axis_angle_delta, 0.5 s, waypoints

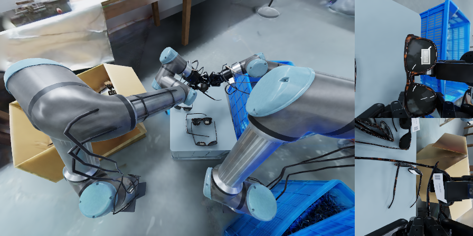R 623 -166 525, -3 83 -56, -3 56 83, 0. L 575 -154 551, 4 -69 -72, 3 -72 70, 52. Camera 72 6 1129, 45 1 -89, 1 -100 0

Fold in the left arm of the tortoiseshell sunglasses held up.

right position: -8.2 -4.4 0.8; rotation: 0.48 -0.88 -0.04 0.1; gripper: 0.0
left position: 0.0 0.0 0.0; rotation: 0.61 0.80 -0.02 0.1; gripper: 1.2
